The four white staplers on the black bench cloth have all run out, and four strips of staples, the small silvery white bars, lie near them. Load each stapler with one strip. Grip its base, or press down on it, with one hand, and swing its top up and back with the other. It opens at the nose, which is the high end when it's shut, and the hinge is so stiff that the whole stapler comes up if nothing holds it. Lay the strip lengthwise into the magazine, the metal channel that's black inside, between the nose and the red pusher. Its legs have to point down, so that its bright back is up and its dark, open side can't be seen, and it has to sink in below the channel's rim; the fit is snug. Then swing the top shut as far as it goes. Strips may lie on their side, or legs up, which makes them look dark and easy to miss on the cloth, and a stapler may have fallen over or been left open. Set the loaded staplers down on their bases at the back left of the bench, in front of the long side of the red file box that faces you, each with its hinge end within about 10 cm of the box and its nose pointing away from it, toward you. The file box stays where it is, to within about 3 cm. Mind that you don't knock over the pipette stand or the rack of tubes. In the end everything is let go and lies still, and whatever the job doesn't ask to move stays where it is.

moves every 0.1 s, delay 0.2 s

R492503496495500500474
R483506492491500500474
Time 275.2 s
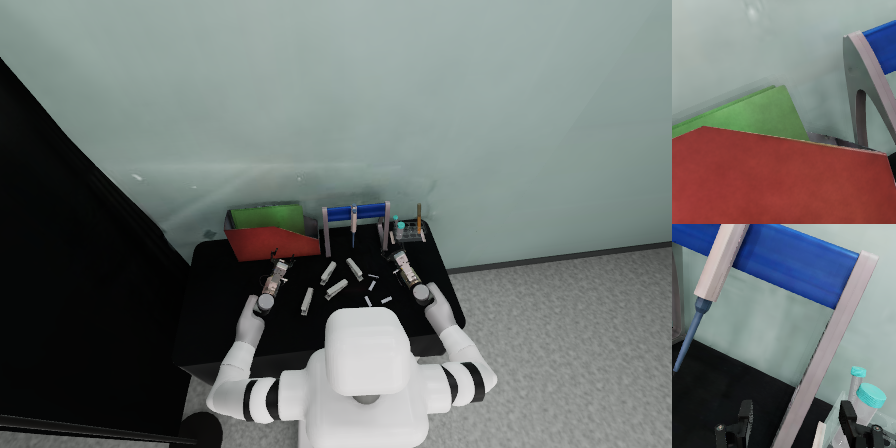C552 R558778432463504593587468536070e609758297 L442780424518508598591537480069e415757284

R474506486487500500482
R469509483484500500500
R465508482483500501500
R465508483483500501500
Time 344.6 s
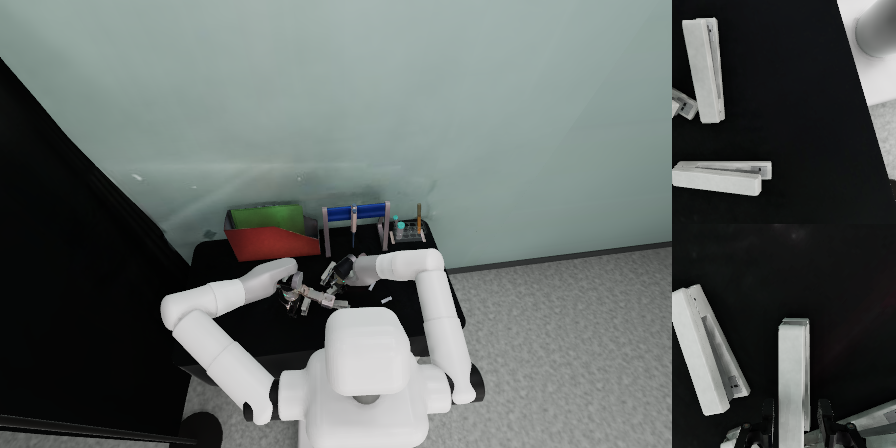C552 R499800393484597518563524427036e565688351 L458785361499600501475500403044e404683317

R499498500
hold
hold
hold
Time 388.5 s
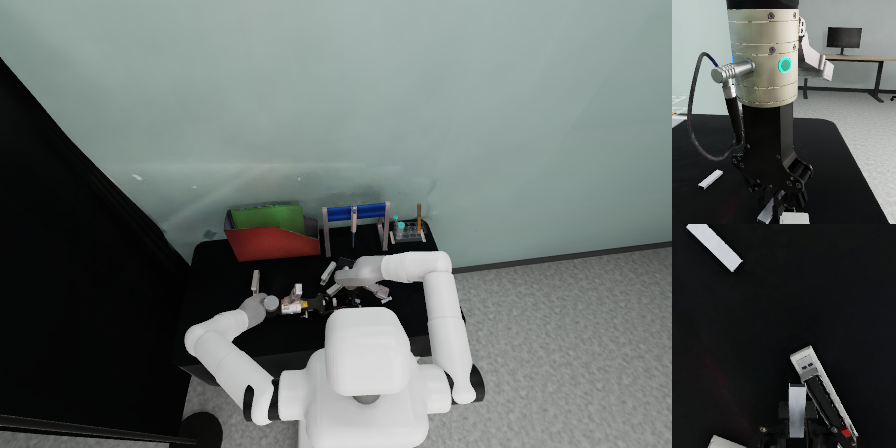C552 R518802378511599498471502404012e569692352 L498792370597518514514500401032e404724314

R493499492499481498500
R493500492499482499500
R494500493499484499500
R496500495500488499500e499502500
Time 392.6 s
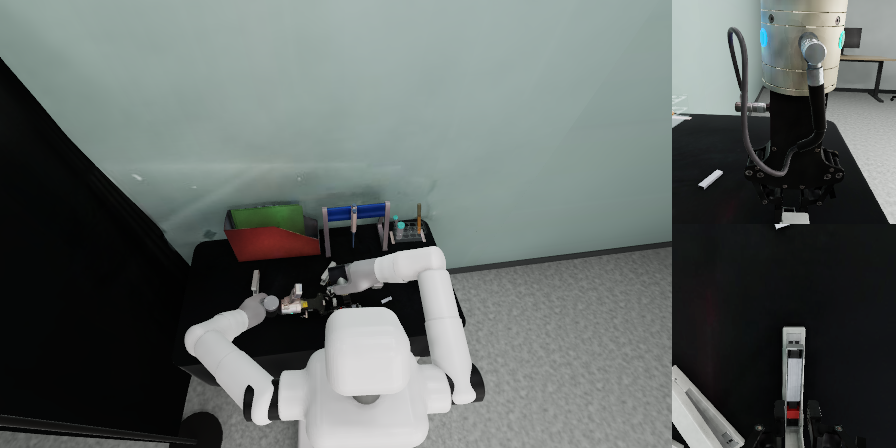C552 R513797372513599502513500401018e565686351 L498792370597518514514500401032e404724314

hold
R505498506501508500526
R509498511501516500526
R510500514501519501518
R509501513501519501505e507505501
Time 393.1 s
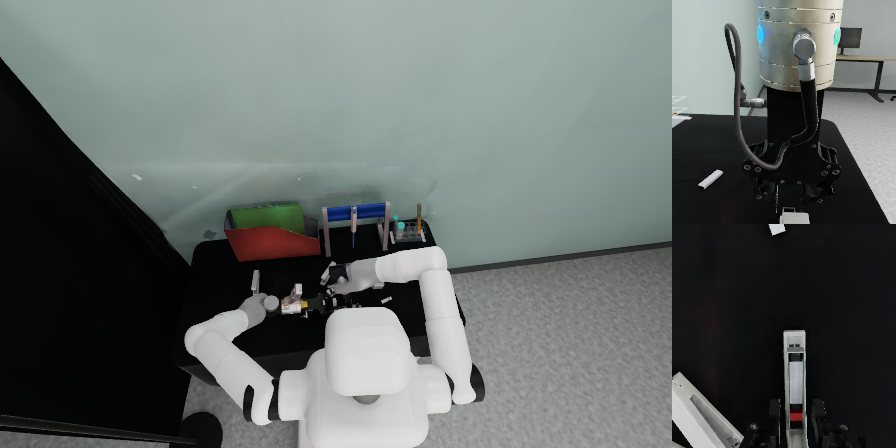C552 R514796374514599501502501400040e567687351 L498792370597518514514500401032e404724314

R509501512501519501500e505503500
R512500516502519500500
R511501515501519500500
R510502513501519501500e503501500
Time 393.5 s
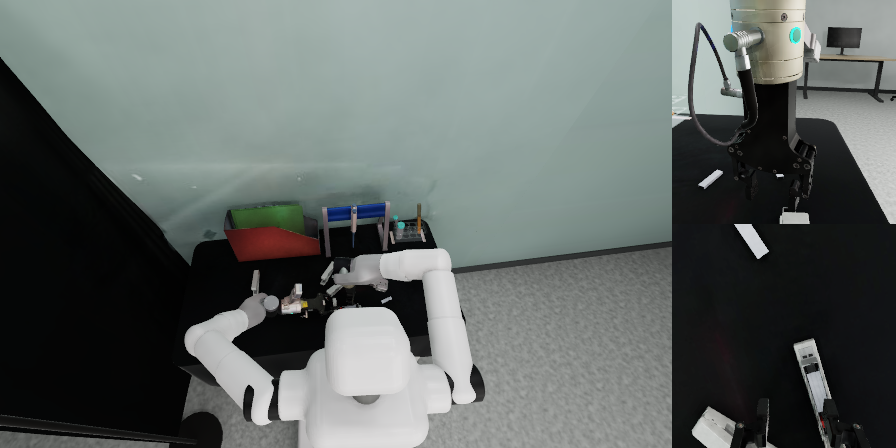C552 R518796380513599500475503403044e570690352 L498792370597518514514500401032e404724314

R510501514502519501500
R513500517502519500500
R512500515501519500500
R511501514502519500500e494490499
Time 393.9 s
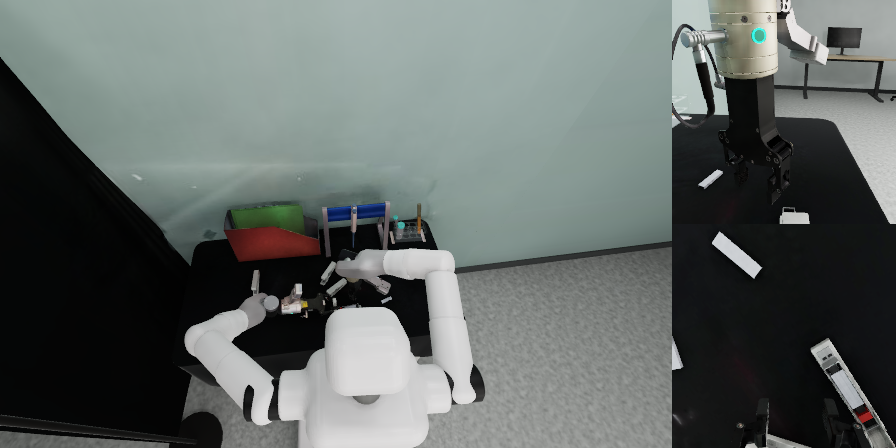C552 R522797385511599498449503414044e572691352 L498792370597518514514500401032e404724314

R512502515502519500500e493488499
R515499518503518498500
R514499517502519499500 L500500500500500500469
R512500516502518500500 L500500500500500500469
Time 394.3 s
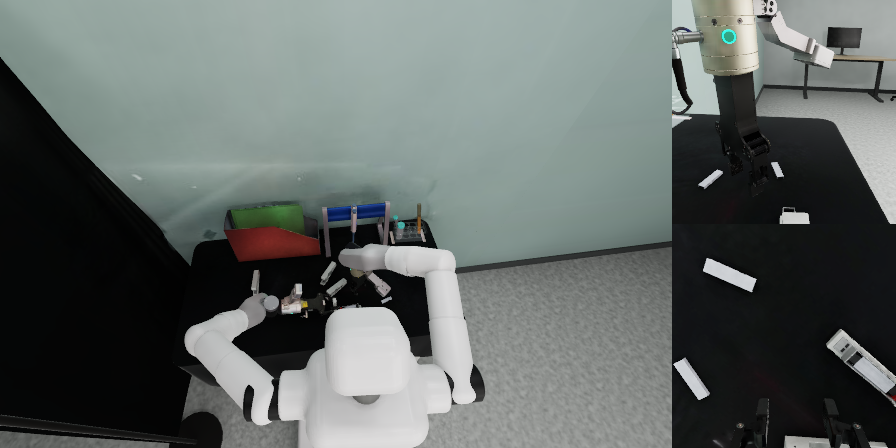C552 R526797390509600496427504432044e572689352 L498792370597518514514500401032e404724314

R513500517503518500500 L500500500500500500480
R512500516502519500500e508509501 L500500500500500500481
R513500516502519500500e511513501 L500500500500500500481
R510502514501519501500 L500500500500500500481
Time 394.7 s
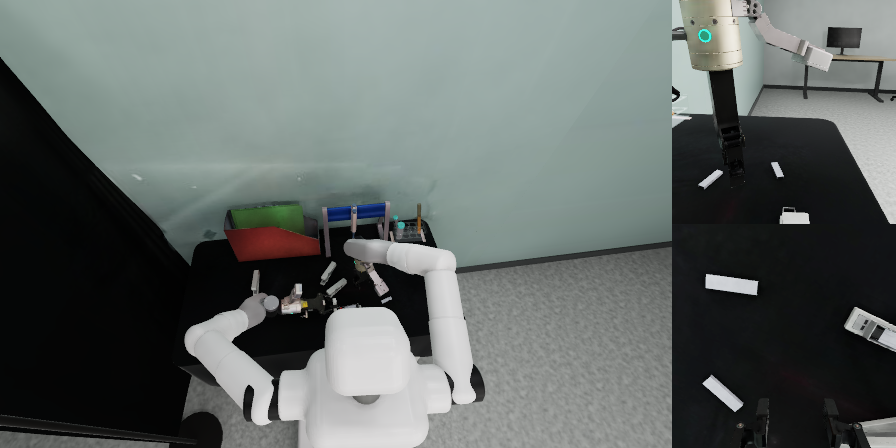C552 R530797396508600496412506453044e572689352 L498792370597518514514500401020e404724314

R510502513501519501500 L504500501499500508490
R512502515502519500500 L509500501498500516490
R513502514502519500500e509514500 L511501501498500520490
R513502514501519500500e511516500 L510501500499500520490
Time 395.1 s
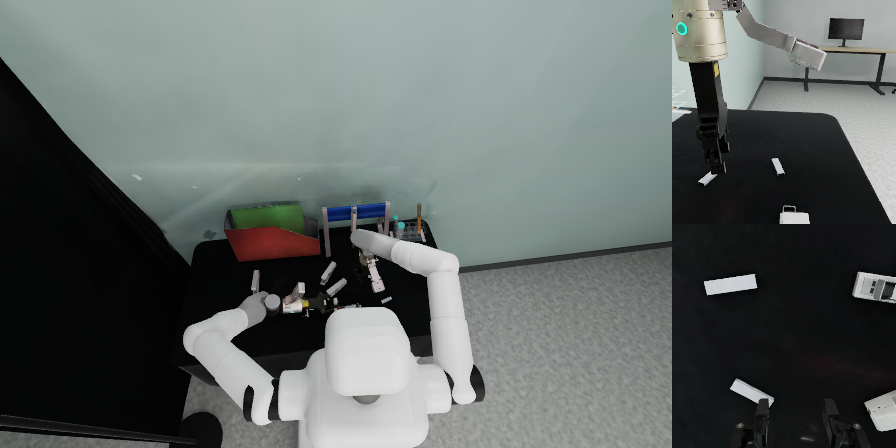C552 R533797401505600496402504480044e575693352 L500792371595528514515500401020e403720315

R509502512501520502500 L510502500499501519490
R509501513501519501500 L510503500498501519490
R511501513501519500500 L511504501498501520490
R511501514502519500500 L511505500498501520490
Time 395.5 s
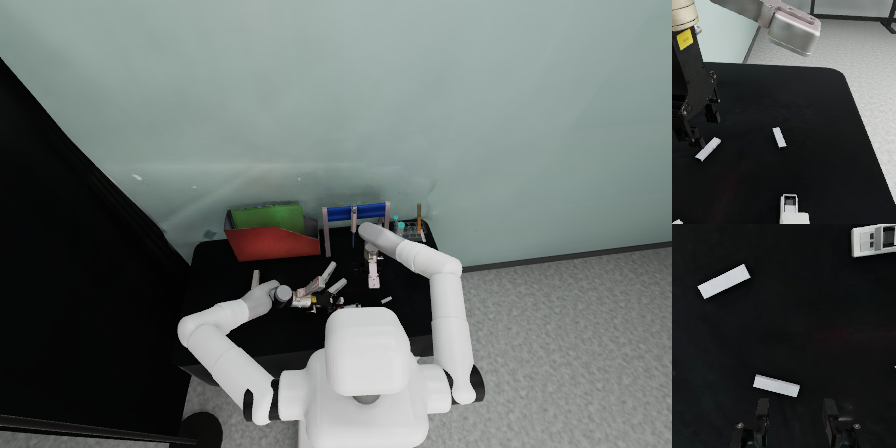C552 R538797407503600496400504507044e577697352 L504793371583554513515500401020e404712318

R510501514501519500500 L511505500498501519490e516491517
R511501514501519501500 L511506500499501519490e519493518
R510502514502519501500 L511507500499501519490
R510502512501519500500 L511507500498501520490
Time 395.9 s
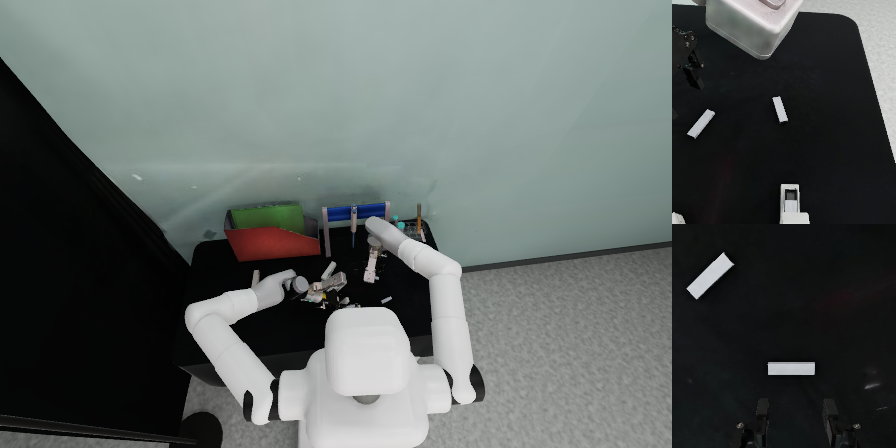C552 R542797413502600497406503534044e577699352 L508795372565575510515500401020e410707325

R511501513501520500500 L510508500498501520490
R509501514501519501500 L510508501498501519490
R509502513501518501500 L510508501498501519490
R509502512501517500500 L509508501499501517490
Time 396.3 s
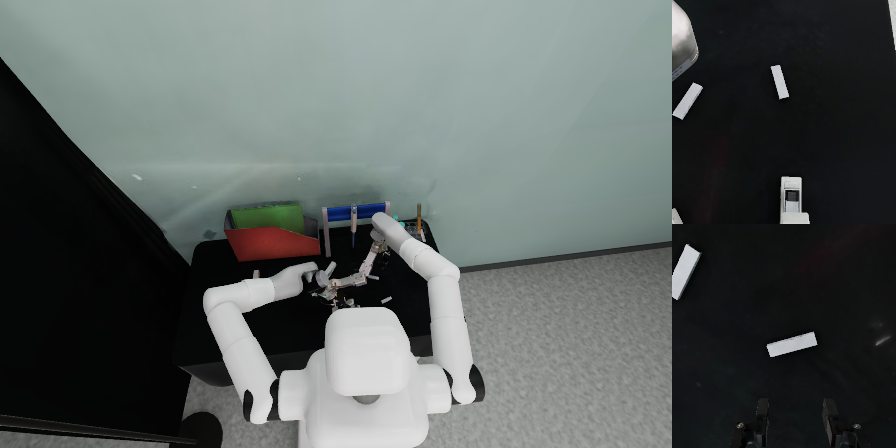C552 R546797418501600499419501559044e576702352 L511799372541591506515499401020e421704334

R505502507501511500500 L507505501500501511490
R501501503501505500500 L506505501499501511490
L504506502499500512490
L506506501500501512490
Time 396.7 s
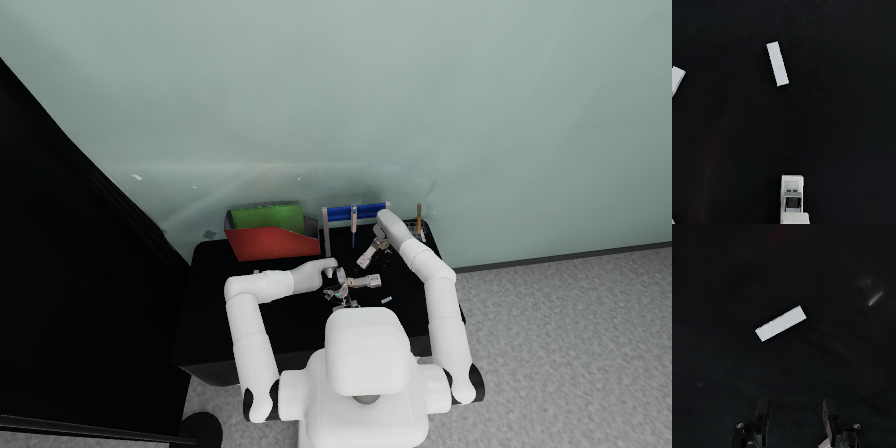C552 R549798422501600500430500571044e575705352 L512802372522597503515499401020e434702340

L504506501499501511490
L504506501499500512490
L504506502499500512490
L504504501500501508490e531491502
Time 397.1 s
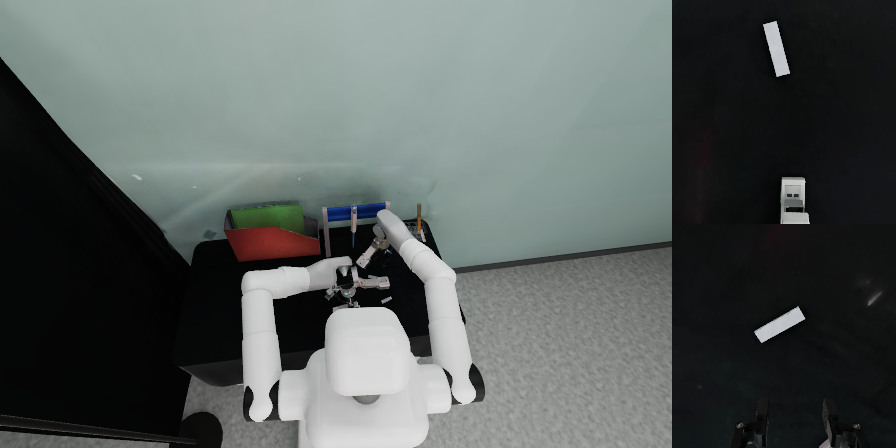C552 R549798422500600500430500571044e575705352 L513805372505600500515500401020e446701343

L503502502501501504490e517491501
hold
hold
hold
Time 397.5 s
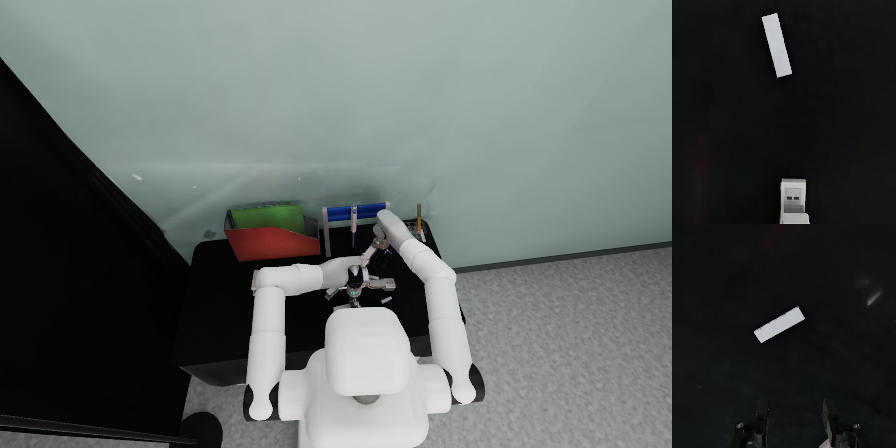C552 R549798422500600500430500572044e575705352 L515805372498600500514500401020e454700344

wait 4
L499490500500502500490
L498478500500505500490
L493467505501510500490
L488464508501513500490
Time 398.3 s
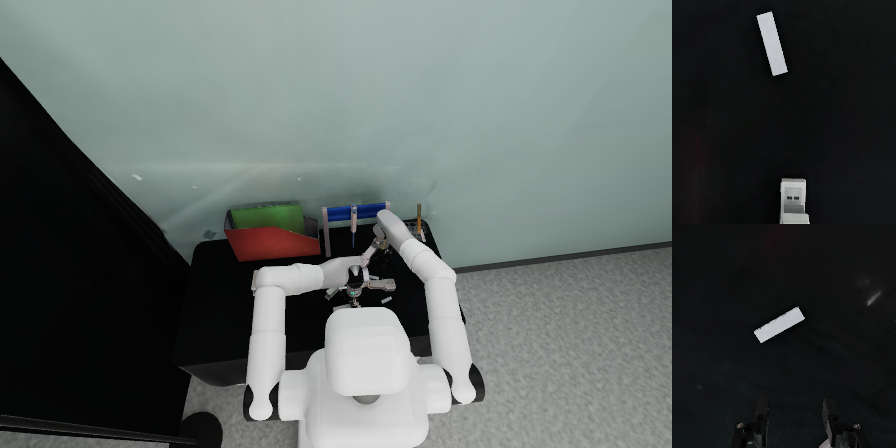C552 R549798422500600500430500572044e575705352 L514802371498600499511499401020e454696344

L487469508501511500490
L480476511502512500490
L472480512501514500490
L470482512501511501490
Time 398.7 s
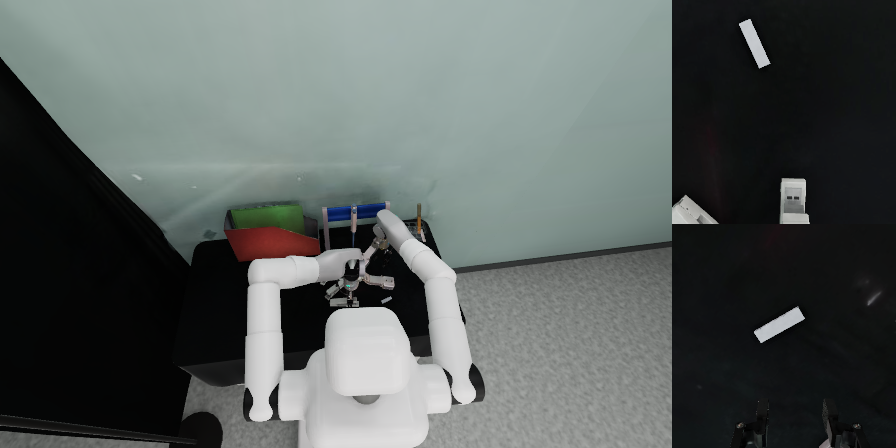C552 R549798422500600500430500572044e575705352 L510791373499600500492499400020e450684342

R493500497 L469488513501511501490
R487500493499500501500 L466493512500513500490
R485499492 L466495512500512500490e474498495
R480499490 L467496512501511500490e473502495
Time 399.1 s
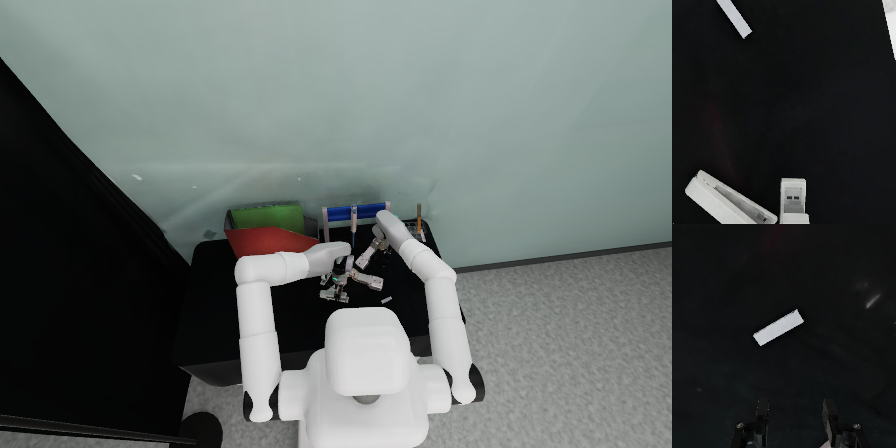C552 R546798420500600500430500572044e575704352 L497786377499600500473500404020e444678340

R473499487499499501500 L468499510500512499490
R472499486 L468500509500512500490
R470499486e492491501 L468498511500511501490
R467499484499499501500e490491501 L467498512500512500490e475508494
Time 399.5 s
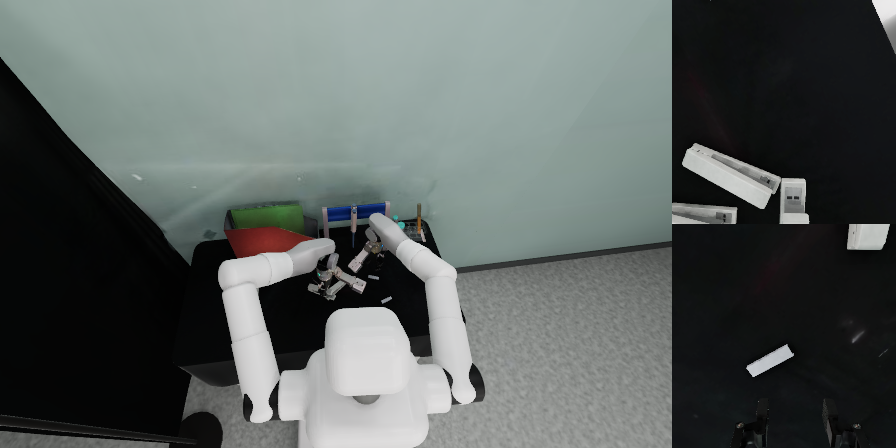C552 R538798416499600498430500572044e574702352 L484786381499600501456500410020e434677337

R469500484 L467498513501511500490e472512493
R469500484499499501500 L469500511500511499490
R467500483 L469500511500512499490
R467499484 L467499512500511500490
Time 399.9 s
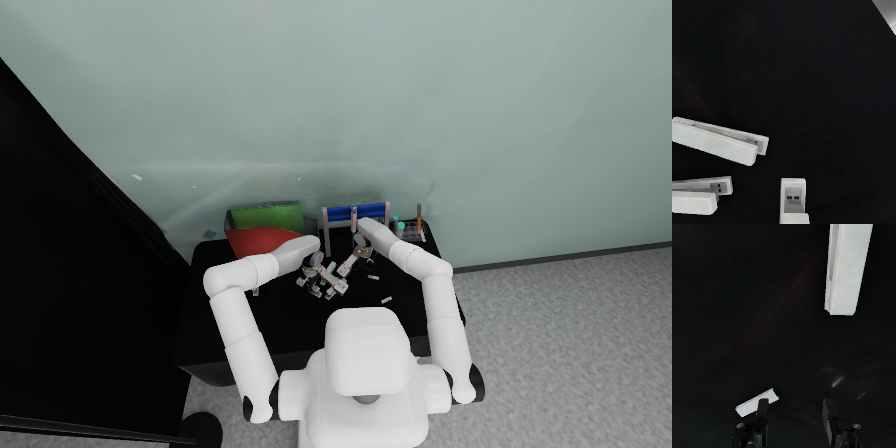C552 R526798409497600497430500572044e571700352 L471785385499600501440500420020e426679334

R466499483499499501500 L466498513500511500490e480510492
R465499483 L466498513501512500490e479513492
R467500483499499501500 L468500511500511499490
R468500483 L468500511500512500490
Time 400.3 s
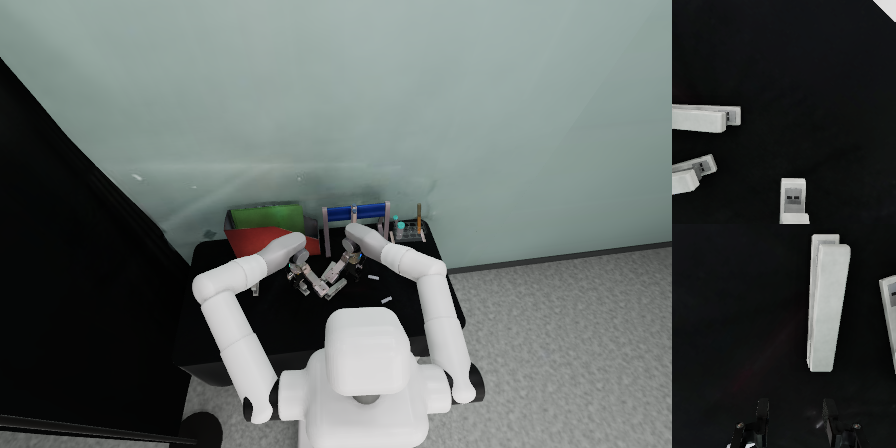C552 R513798402496600496431500572044e566700352 L457785389498600502426500432020e420681331

R469500484499499501500 L465500513500513500490
R471501484 L467500512500511500490e487511494
R477501487499499501500 L467501512501510500490e487514494
R481501490 L468502512500512499490
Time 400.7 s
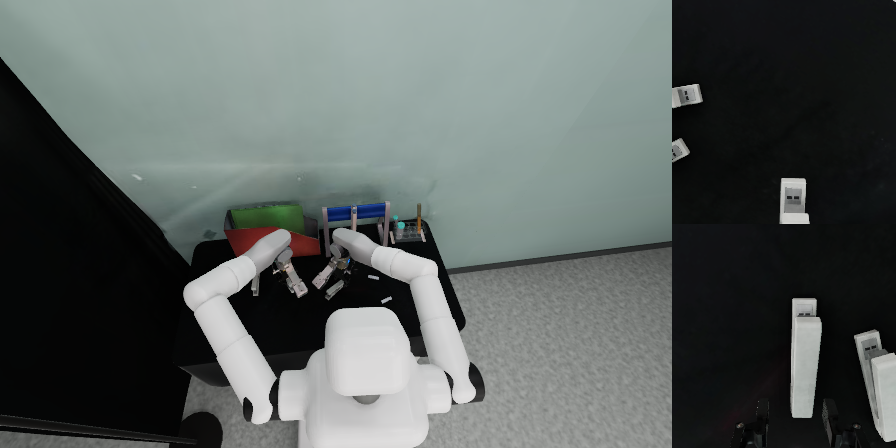C552 R502798396495600495430500571044e561700351 L444785393498600501415499448020e415684329

R485501492499500501500 L469502511500511500490
R491501495 L469507511500511500490
R497501498 L468512510500513500490
L469513509500511500490e497518500
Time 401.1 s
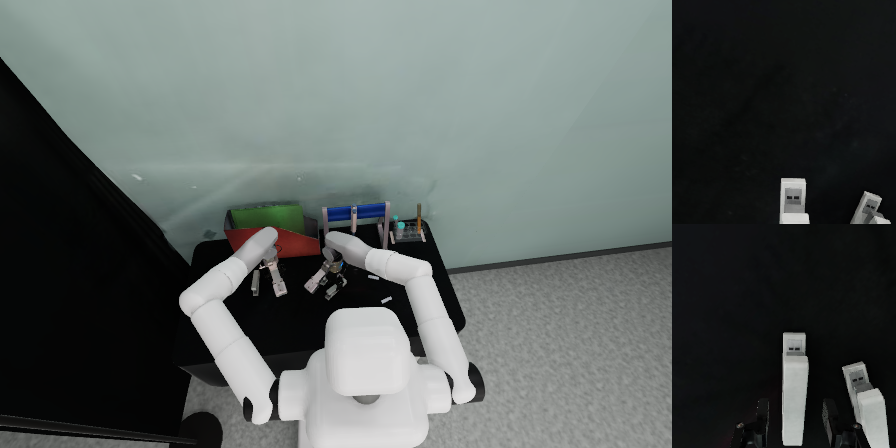C552 R496798393494600494430500571044e558701351 L432787397499600502407500465020e412689327

L477520507500511500490e499521502
L483529506500512499490
L488528503499510500490
L495525502499507500490
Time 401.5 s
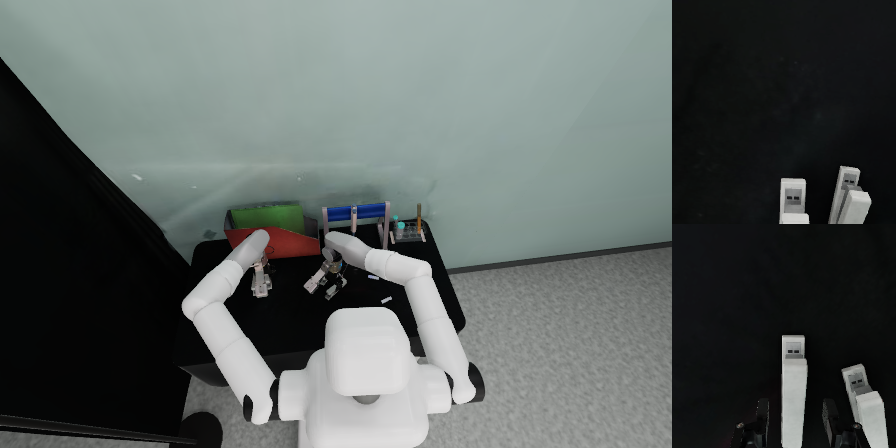C552 R496798393494600494430500571044e557701351 L421795400499600502402500483020e412695328

L500525502500505500490
L502520500
L502512500
L501503501500500499515e505497503
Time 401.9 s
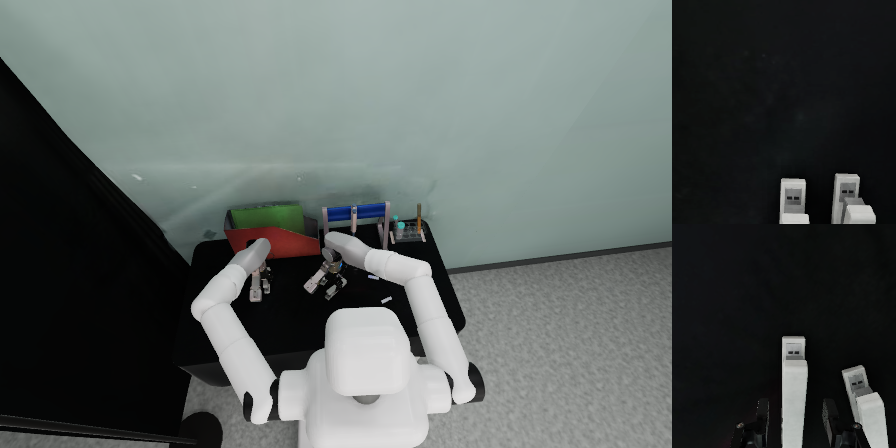C552 R496798392494600494430500571044e557701351 L420805399499600502401499490020e414701330

L501500501500501499515e503495502
L499499502500501501513
L500499502
hold
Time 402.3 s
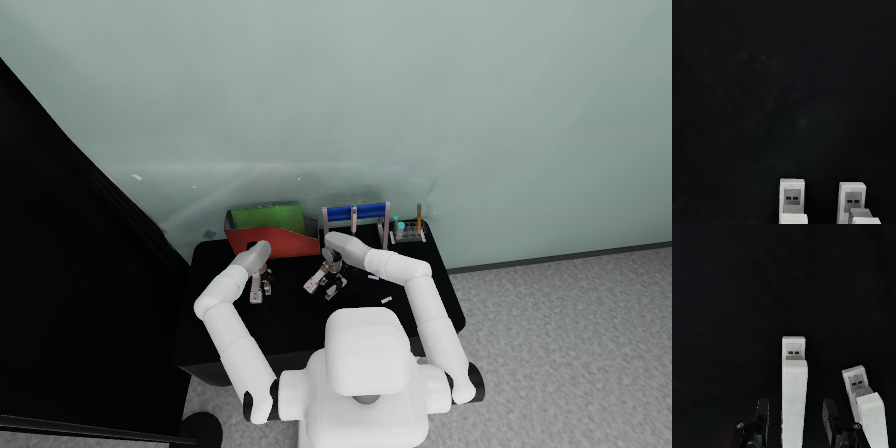C552 R496798392494600494430500571044e557701351 L420806400500600502400500490033e416701331

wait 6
L500493500
L500486500
L500489500
L499491500
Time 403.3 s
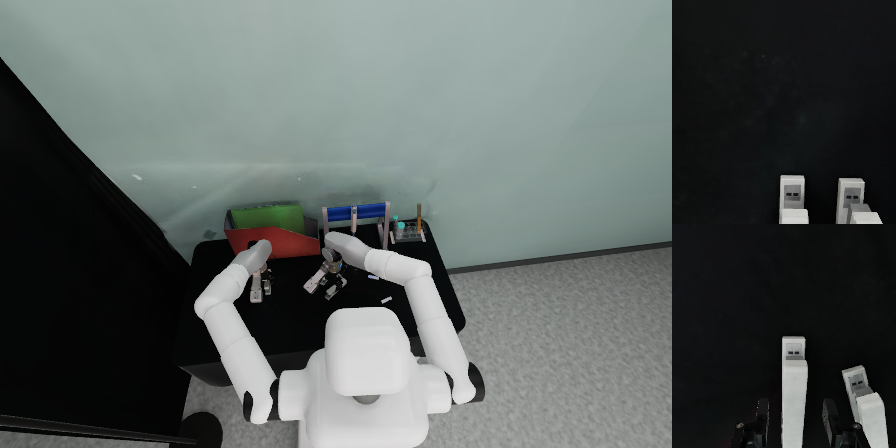C552 R496798392494600494430500571044e557701351 L420803400500600501400500491034e416700331

L499491499
L499489500
L499491499
L499492499
